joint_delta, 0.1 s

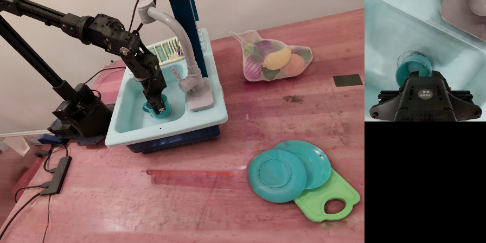R joints -7 -1 34 4 64 -43, 236 -19 91, -11 7 -99, 57 -81 -12, 22. Camera 439 -330 382, -32 62 -72, 94 14 -30

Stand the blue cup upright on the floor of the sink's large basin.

R500435456495596507531
